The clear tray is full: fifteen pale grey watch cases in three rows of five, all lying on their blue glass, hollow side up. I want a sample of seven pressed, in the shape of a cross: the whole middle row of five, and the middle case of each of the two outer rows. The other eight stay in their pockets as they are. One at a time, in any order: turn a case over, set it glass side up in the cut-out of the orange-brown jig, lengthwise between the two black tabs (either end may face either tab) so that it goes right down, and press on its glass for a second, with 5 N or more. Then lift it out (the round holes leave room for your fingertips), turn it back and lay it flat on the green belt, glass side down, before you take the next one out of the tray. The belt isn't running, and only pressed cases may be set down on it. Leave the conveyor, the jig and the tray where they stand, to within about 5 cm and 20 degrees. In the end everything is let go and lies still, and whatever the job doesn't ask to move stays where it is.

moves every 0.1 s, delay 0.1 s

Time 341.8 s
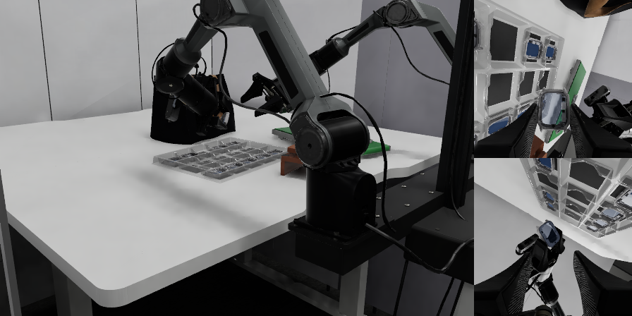C516 R507545529421541455561551439049 L493552521549553569506419558037

R500503499 L515481497486470461500
R500502499 L518483501486471460500
L522485505486472460500
L521489510491481471500
L518493512495490483500
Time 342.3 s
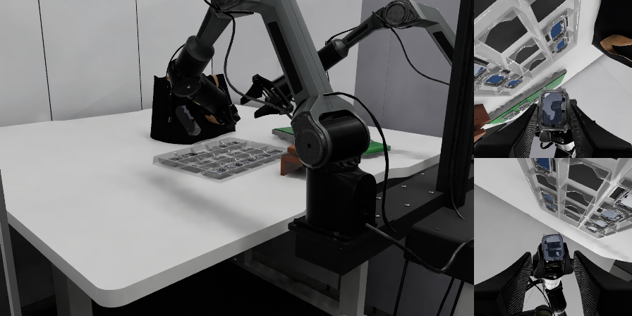C516 R506546529421541455561550439049 L498549521543546578443447563037

L512494509499497494500
L508494505
L505494502
L505494502
L505494502
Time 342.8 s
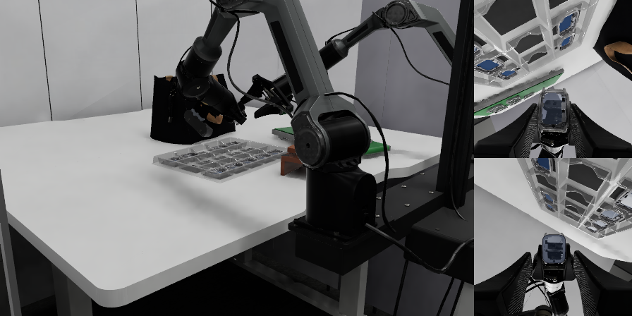C516 R506546529421541455561550439049 L500549523542545578439451562037

L505494501
L504494501
L503495501
L502495501
L502495500
L501496500
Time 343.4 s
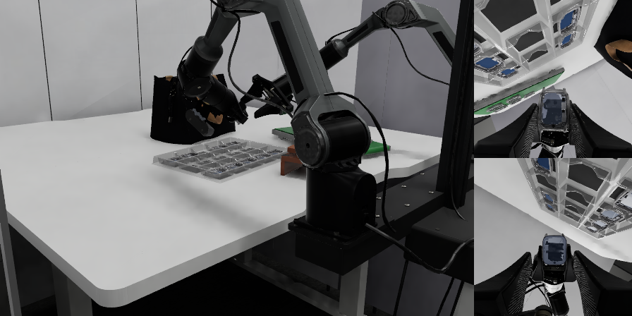C516 R506546529421541455561550439049 L501548523543545578439450562037

L501497500
hold
hold
hold
R495504496499499501500
R489507493498498502500
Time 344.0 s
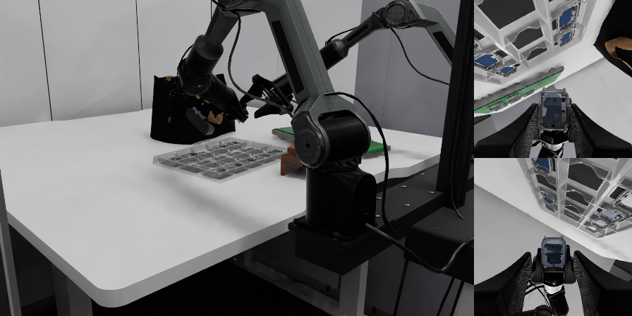C516 R506546529421541455561550439049 L501548523543545578439450562037

R485508491
R484506491
R487503493
R490501496
R493500500
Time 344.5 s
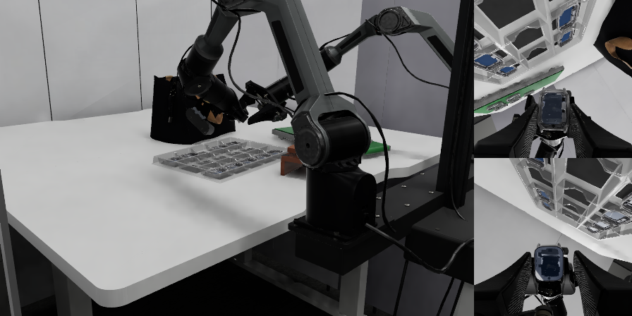C516 R502550524422539451562550440049 L501548523543545578439450562037

R495500503
R496500505
R497500505
R497500505
R497500505
R498500504501502499482
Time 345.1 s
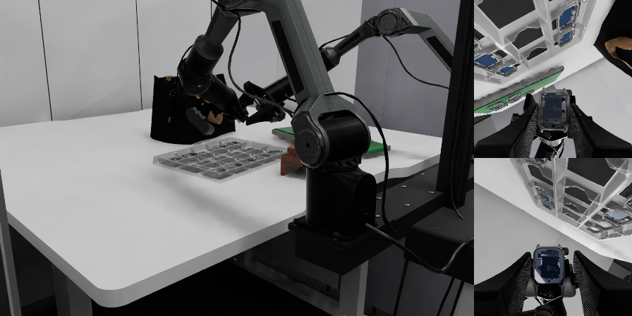C516 R501550524422539452562550440049 L501548523543545578439450562037

R499500503500502500482
R500500502500501500490
R500500501500500500495
R500500500500500500495
R500500500500500500495
R500500501500500500505
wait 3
L499500500500500500514
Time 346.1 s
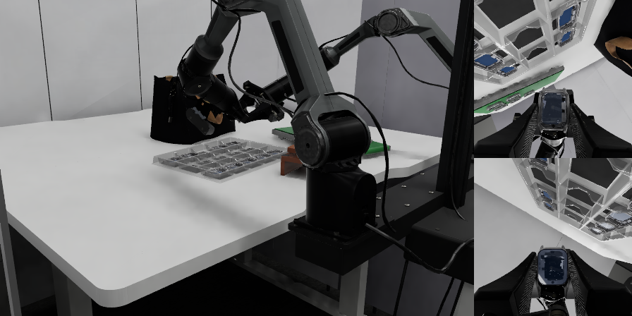C516 R500550525421539453561550439036 L501548523543545578439450562037

L499500500500500500509
L500500500500500500505
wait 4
R504499501 L498499496
R508497503 L497498493
R521492504507495502500 L493493484500501502500
